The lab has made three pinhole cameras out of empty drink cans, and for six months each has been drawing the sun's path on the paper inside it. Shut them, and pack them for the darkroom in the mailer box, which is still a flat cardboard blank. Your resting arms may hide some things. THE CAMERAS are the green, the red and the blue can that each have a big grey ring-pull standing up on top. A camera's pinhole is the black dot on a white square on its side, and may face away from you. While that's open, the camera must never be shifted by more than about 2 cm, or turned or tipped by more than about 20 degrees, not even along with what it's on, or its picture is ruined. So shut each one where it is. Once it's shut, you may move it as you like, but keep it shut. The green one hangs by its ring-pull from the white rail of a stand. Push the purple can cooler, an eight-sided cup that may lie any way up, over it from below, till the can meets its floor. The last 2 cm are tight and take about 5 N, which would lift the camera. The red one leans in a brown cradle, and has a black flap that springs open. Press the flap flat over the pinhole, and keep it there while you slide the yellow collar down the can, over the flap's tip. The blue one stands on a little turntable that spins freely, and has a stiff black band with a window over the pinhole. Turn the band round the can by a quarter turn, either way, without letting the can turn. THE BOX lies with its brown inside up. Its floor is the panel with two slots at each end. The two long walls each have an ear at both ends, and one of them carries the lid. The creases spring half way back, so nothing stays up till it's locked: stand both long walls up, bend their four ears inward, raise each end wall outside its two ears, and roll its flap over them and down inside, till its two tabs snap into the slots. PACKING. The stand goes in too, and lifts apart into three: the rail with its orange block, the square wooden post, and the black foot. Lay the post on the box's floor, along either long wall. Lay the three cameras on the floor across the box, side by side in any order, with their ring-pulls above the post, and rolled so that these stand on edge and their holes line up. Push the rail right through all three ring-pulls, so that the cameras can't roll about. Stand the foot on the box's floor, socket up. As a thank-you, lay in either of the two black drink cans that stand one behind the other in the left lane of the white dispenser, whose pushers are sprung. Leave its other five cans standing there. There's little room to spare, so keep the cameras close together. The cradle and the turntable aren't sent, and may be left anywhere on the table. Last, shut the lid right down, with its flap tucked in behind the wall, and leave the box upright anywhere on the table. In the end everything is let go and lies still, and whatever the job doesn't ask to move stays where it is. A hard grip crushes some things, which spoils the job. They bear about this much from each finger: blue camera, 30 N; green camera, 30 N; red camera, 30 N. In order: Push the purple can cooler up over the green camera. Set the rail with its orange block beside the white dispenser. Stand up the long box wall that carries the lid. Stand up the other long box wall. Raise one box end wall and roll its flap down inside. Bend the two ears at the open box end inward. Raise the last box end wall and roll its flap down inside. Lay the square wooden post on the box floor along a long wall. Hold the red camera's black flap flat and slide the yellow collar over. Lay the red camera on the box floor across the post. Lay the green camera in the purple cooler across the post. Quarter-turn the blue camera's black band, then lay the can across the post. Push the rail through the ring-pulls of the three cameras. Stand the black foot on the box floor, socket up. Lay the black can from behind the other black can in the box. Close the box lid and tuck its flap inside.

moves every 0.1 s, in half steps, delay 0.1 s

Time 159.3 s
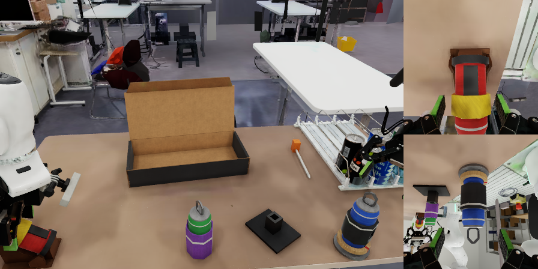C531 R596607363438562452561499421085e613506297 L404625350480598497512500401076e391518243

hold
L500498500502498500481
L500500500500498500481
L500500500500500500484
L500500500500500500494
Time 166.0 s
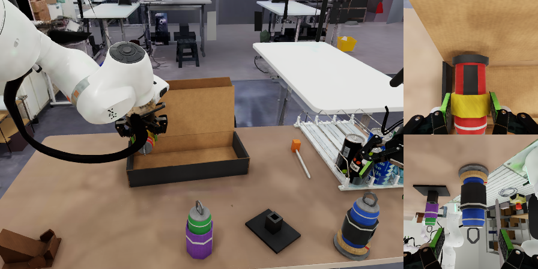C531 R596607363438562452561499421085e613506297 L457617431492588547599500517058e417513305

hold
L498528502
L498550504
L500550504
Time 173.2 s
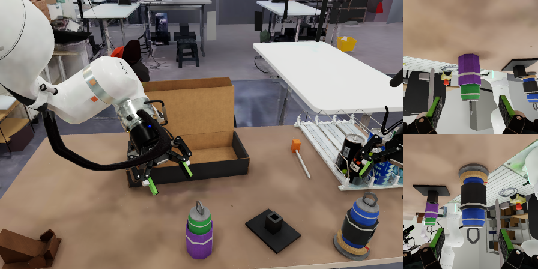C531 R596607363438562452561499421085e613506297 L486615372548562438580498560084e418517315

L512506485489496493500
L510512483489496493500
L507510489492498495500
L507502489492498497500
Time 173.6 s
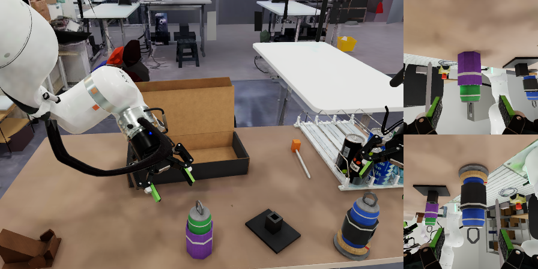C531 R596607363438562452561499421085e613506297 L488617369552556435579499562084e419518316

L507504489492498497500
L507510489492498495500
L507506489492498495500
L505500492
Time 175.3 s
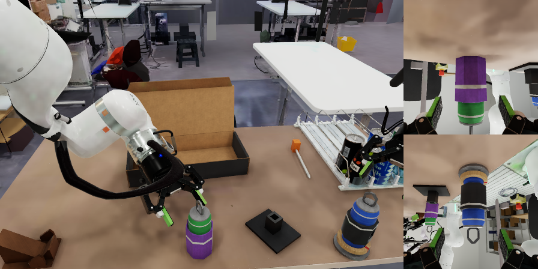C531 R596607363438562452561499421085e613506297 L495625359554550432578501563084e421519317

L520520478
L513514487
L507508495
L507508493
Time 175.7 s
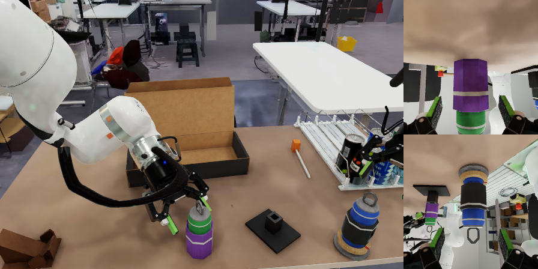C531 R596607363438562452561499421085e613506297 L498627356554550432578501563084e422519317

L511510489
L511510489
L509508493
L507508493
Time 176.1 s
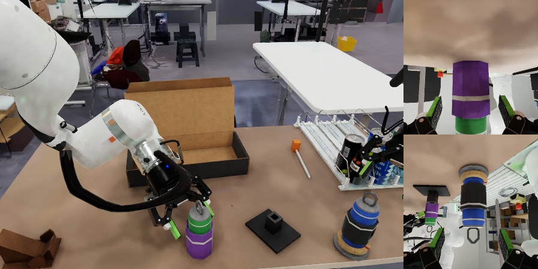C531 R596607363438562452561499421085e613506297 L499629354554550432578501563084e423519317

L509508493
L507506495
L502504498
hold
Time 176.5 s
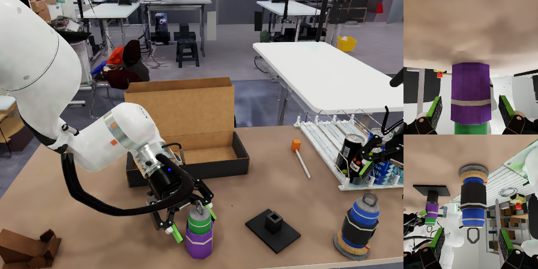C531 R596607363438562452561499421085e613506297 L500630353554550432578501563084e423519316

hold
L500502502502498500460
L500502502502498500460
L500500500500500500460
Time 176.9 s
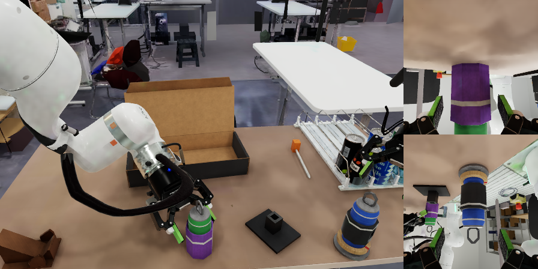C531 R596607363438562452561499421085e613506297 L500630353555551433577500564072e423519316

L500500500500500500460
L502500502500500500460
L500502500500500500460
L500500500500500500460
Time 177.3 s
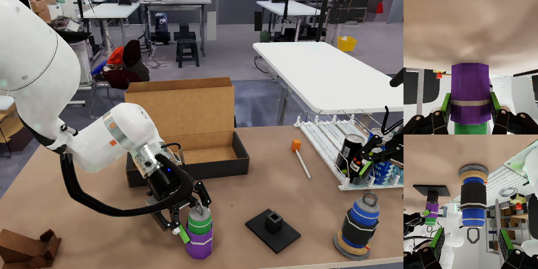C531 R596607363438562452561499421085e613506297 L500630353555550433577500563058e423518316

L500500500500500500460
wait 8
L499456514
L497412528
L490404541510504505490
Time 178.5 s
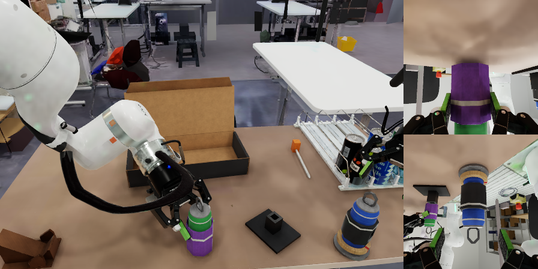C531 R596607363438562452561499421085e613506297 L500619358554552434577499563058e422517313

L481438546521506510490
L481474552527508513490
L480480558533508515490
L478480562534508518490
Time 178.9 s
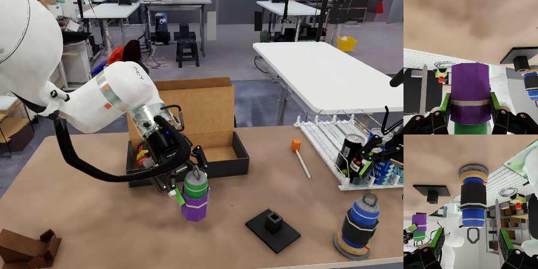C531 R596607363438562452561499421085e613506297 L497612368547567442581494559058e420515309

L478480560534508518490
L476484560533508515490
L478484562533508515490
L475484564534510518490
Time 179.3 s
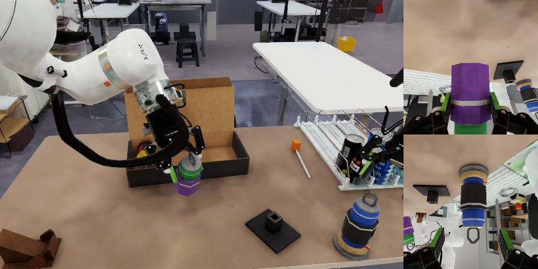C531 R596607363438562452561499421085e613506297 L492609382535584459585490551058e420513306

L477482564534510518490
L478488562533508515490
L476492562533508515490
L475496564535508516490
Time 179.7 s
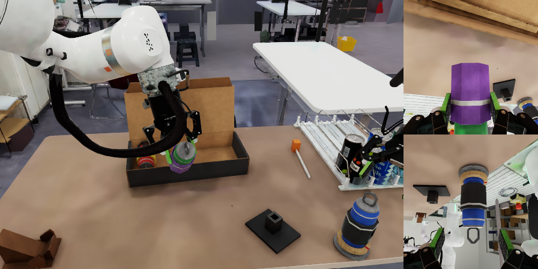C531 R596607363438562452561499421085e613506297 L487606395522595480590488542058e421513304

L477496566535508516490
L475502568535508516490
L475506568535508516490
L486504539521504508490
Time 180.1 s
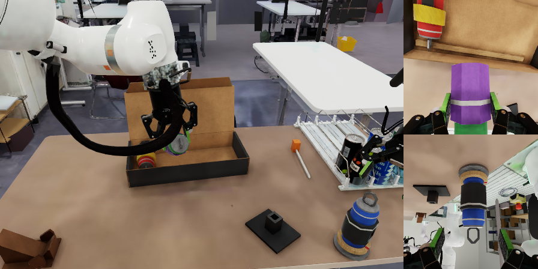C531 R596607363438562452561499421085e613506297 L482607411510599506594489532058e421513304

L488506539519504508490
L480508556529506513490
L485508545521504510490
L488512539519504510490
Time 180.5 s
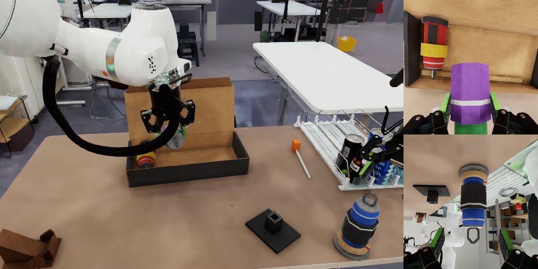C531 R596607363438562452561499421085e613506297 L480609420504598520596491527057e422513305

L480506558529508513490
L485506545523504508490
L489514533517504506490
L486504543521506508490
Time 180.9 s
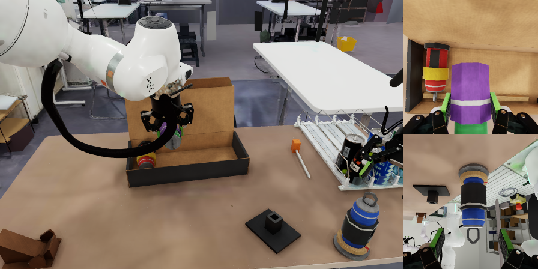C531 R596607363438562452561499421085e613506297 L477610428499594534597493522057e423514307

L485506547523504510490
L494510523514502505490
L497508514508500503490
L495510512506500503490
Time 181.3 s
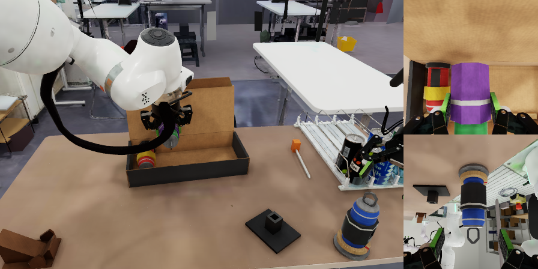C531 R596607363438562452561499421085e613506297 L475612434496590544598495519057e424515310

L495516514508502503490
L499514512508502501490
L495510508
L497508508504500502490
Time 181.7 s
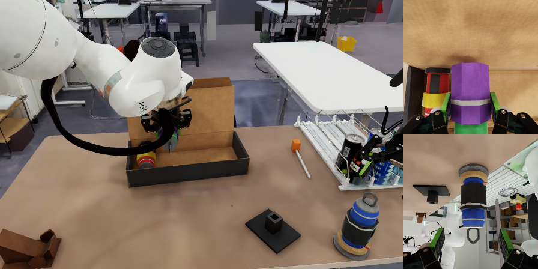C531 R596607363438562452561499421085e613506297 L474616437495588548598496518057e424516311

L499508510506500503490
L499508510506500503490
L497504508
L498500504
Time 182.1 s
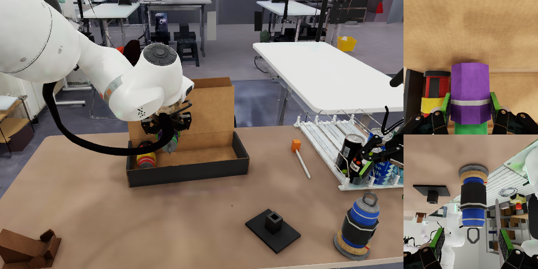C531 R596607363438562452561499421085e613506297 L474618438493587549598498518057e425517312

L502496502
hold
hold
hold
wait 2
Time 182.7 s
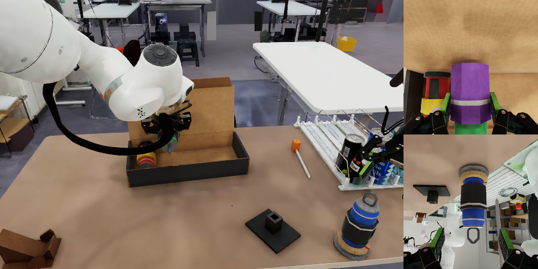C531 R596607363438562452561499421085e613506297 L474618438493586550598498518057e425518314

hold
L498528500
L498550498
L500548498
L502532500
L498522500
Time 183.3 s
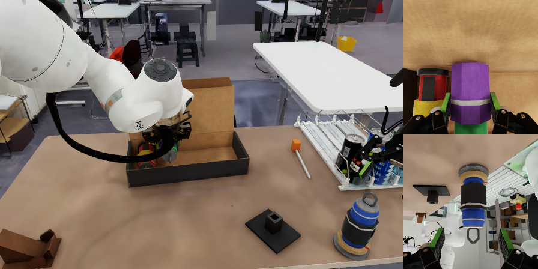C531 R596607363438562452561499421085e613506297 L474626438493586550598497518057e427519316

L500530498
L502528500
L500518500
L500508500
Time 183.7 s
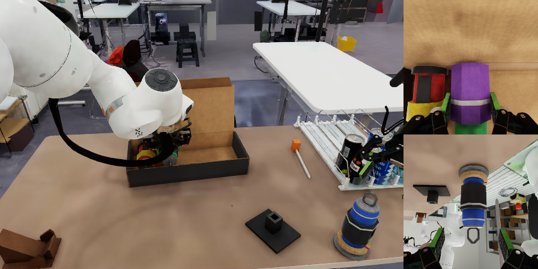C531 R596607363438562452561499421085e613506297 L473631438493586550598497518057e428520318

L500510500
L500512500
L500512500
L502512498
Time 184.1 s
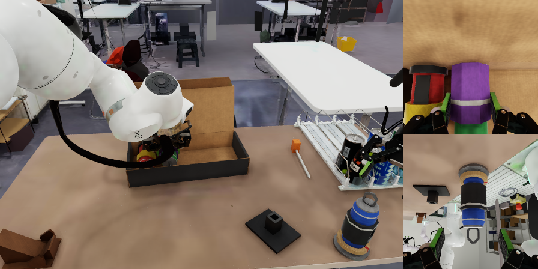C531 R596607363438562452561499421085e613506297 L473634438493587550598497518057e428521319

L500510500
L500510500
L500504500
hold
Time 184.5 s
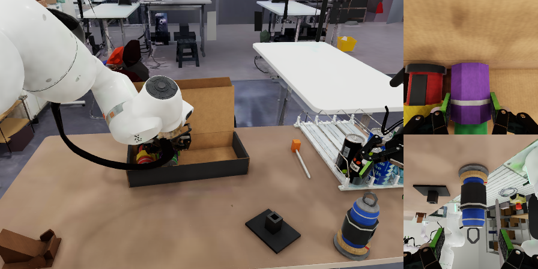C531 R596607363438562452561499421085e613506297 L473635438493586550598497518057e429522319

hold
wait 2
L500500500500500500514
L500500500500500500509
L500500500500500500509
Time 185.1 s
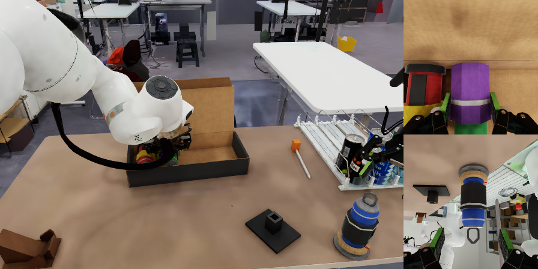C531 R596607363438562452561499421085e613506297 L473635438494586550598497518063e429522319

hold
hold
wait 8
L500478498
L500456498
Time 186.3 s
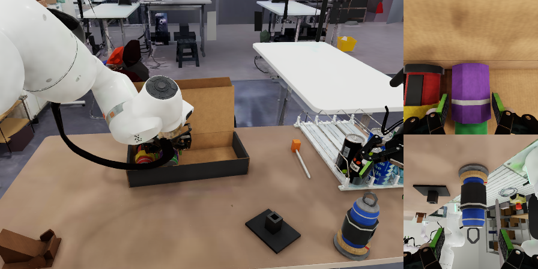C531 R596607363438562452561499421085e613506297 L474634438494586550598497517066e428521318

L501426488
L500416478
L501408466
L502402462
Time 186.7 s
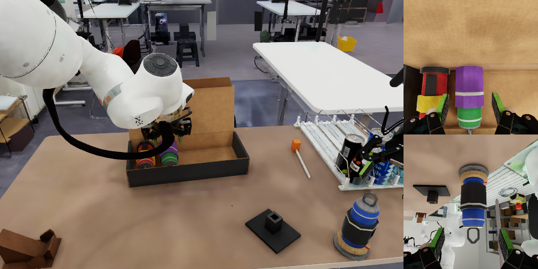C531 R596607363438562452561499421085e613506297 L474614433494586551598497518066e424516309

L502444476
L501488492
L502518504
L502504504
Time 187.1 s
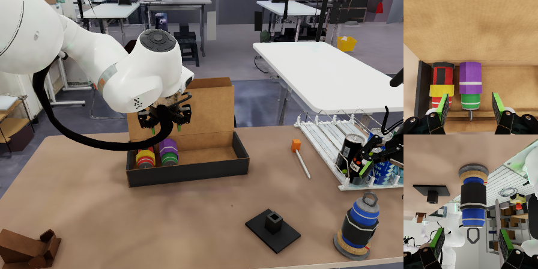C531 R596607363438562452561499421085e613506297 L474610431493587550598497517066e422513304

L500492502
hold
L502506500
hold
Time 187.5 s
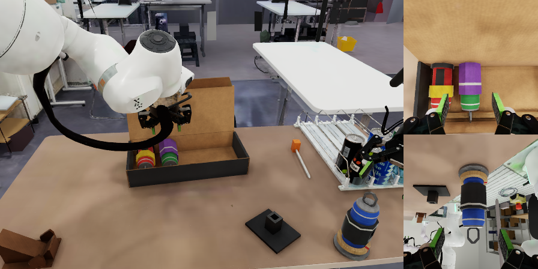C531 R596607363438562452561499421085e613506297 L474610431493586550598498518066e422513305

hold
hold
hold
hold
L524492482502502500479
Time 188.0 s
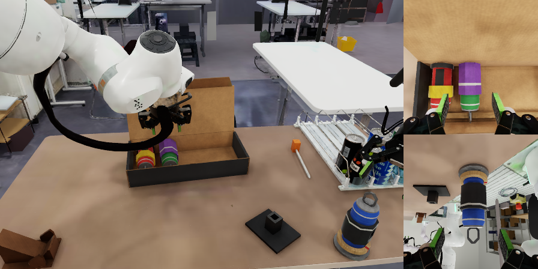C531 R596607363438562452561499421085e613506297 L474609432494586550598497518066e422513304

L546484464504504500479
L557480452506504501482
L529488471504502500492
L527490477504502500500
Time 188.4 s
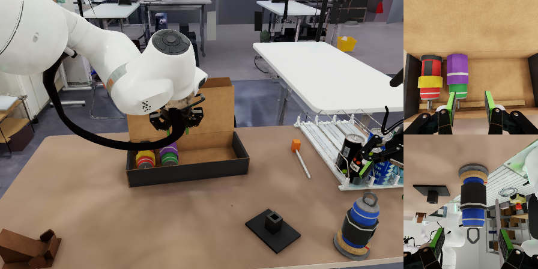C531 R596607363438562452561499421085e613506297 L485606424496585553599496514045e423512300

L539488468504504500500
L557480454506504501500
L531486469
L525488476504502502500
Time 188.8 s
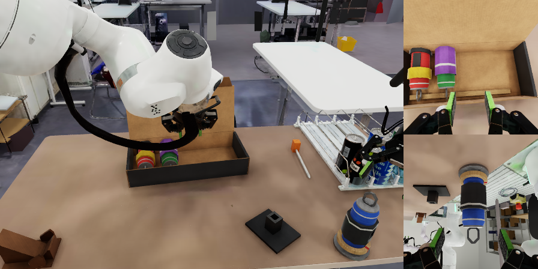C531 R596607363438562452561499421085e613506297 L494603418497583555599496511045e423511298

L539488470504504500500
L559482454506504501500
L531486469
L527486477504502502500
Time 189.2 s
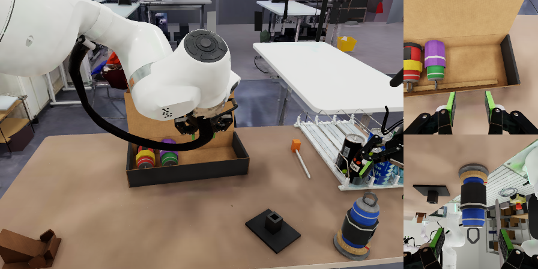C531 R596607363438562452561499421085e613506297 L503601411498582557600496508045e424511296

L537486472506504501500
L557482456506504501500
L531488471
L528486479504502502500
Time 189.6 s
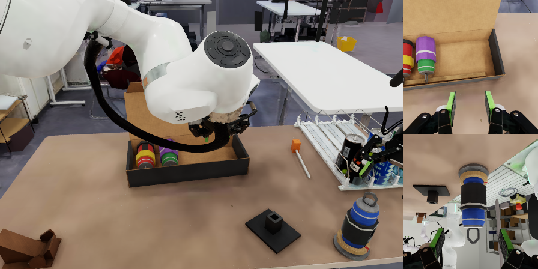C531 R596607363438562452561499421085e613506297 L512598404500580560600497505045e425511294

L539484472506504501500
L559482456506504501500
L533488473
L530488481504502500500
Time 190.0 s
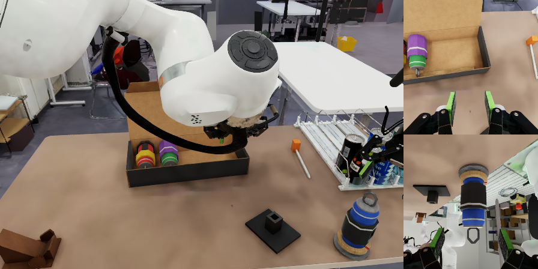C531 R596607363438562452561499421085e613506297 L521595397501578562600497502045e426511292

L541488472506504501500
L559482456506506501500
L533488473
L530490481504500500500
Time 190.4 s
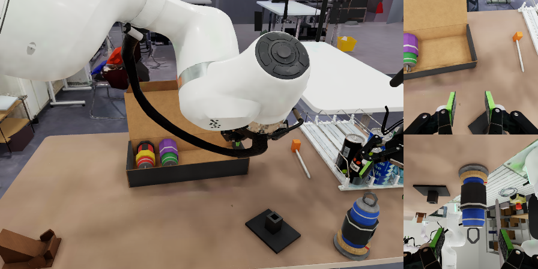C531 R596607363438562452561499421085e613506297 L530592390503577564600497499045e428511292

L541492472506502501500
L561488454508504501500
L533492475
L530494483504502500500
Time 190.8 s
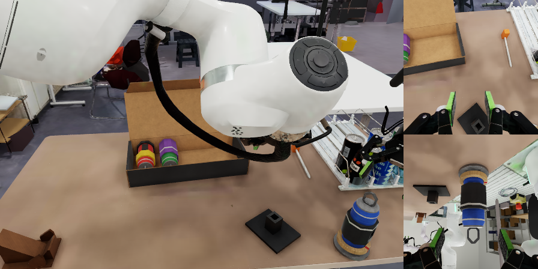C531 R596607363438562452561499421085e613506297 L539590383505574567600497496045e432512292

L543496474504504500500
L561494454506506501500
L533496473
L530498481506502501500
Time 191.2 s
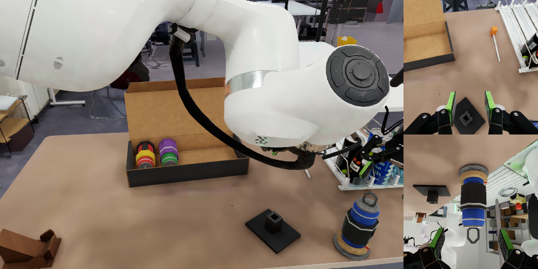C531 R596607363438562452561499421085e613506297 L548590376507573568600498493045e435513293

L543500474506504501500
L563504454506504501500
L535502473
L532498481506502501500
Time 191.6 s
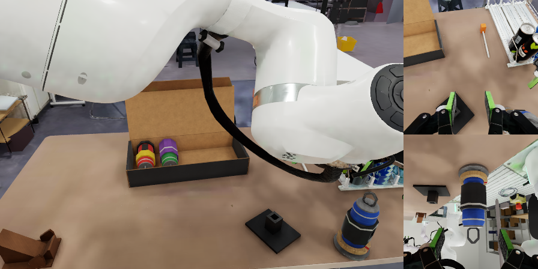C531 R596607363438562452561499421085e613506297 L558591370508571570599498490045e440516293

L543500474506504499500
L561506456506504499500
L535504473
L534500479506502501500
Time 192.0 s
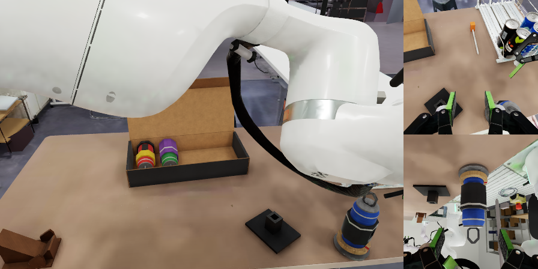C531 R596607363438562452561499421085e613506297 L567592363511569572599498487045e447519294

L543500472506504501500
L557506458506504501500
L537502476
L527496487506502501500
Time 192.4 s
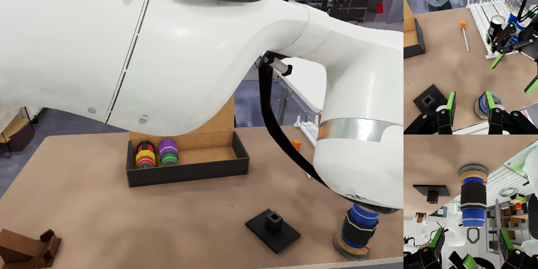C531 R596607363438562452561499421085e613506297 L576593356513567573599499484045e452522294

L526498485
L529502477
L522500484504500500500
L517496494
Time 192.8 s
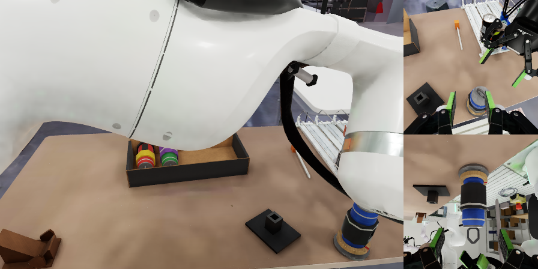C531 R596607363438562452561499421085e613506297 L581593353513566574598500482045e456524294

L513498491
L513498491504500500500
L511498491
L511500493
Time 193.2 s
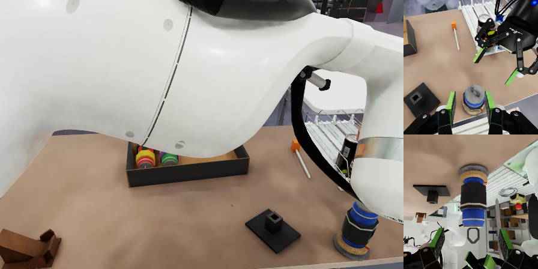C531 R596607363438562452561499421085e613506297 L584594351514565575598500482045e457526294

L511498493502502498500
L506498497
hold
hold
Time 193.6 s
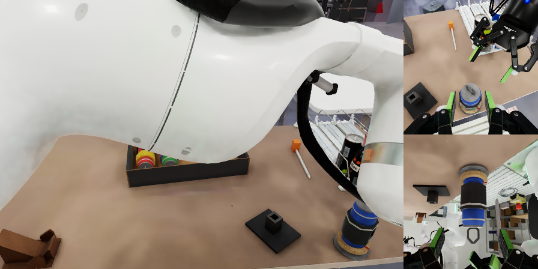C531 R596607363438562452561499421085e613506297 L585594350515565575598500481045e458526294

L500496500
L500496500
hold
hold
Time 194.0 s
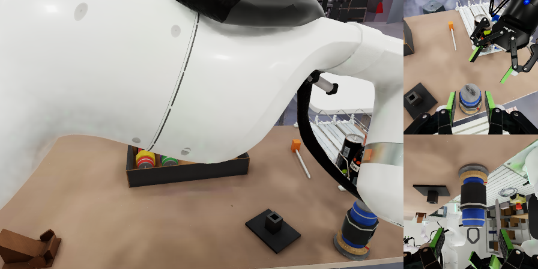C531 R596607363438562452561499421085e613506298 L585594350515564575598500481045e458526294

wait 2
R491526491497500506491 L501512510500500500487
R482554482493500511491 L504526519500500500487
R478568480491500513494 L508534523500500500490
R485546490495498508500 L509524515
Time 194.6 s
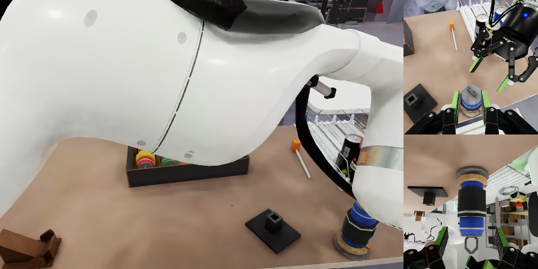C531 R594616360434555448561499421075e614506301 L585598353514564576598500481032e459527294

R483522492 L509518513
R477516486 L507518515
R476522481 L508524517
R487514491 L507514511
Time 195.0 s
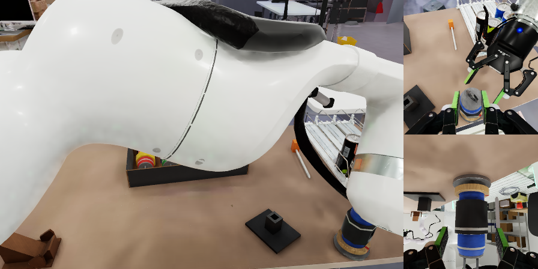C531 R590620357434554448562499422075e615507304 L586602356514564576598500481033e461529296

R490508497 L506506505
R488506495 L504506504
R487510491 L503510506
R487510493 L505510507
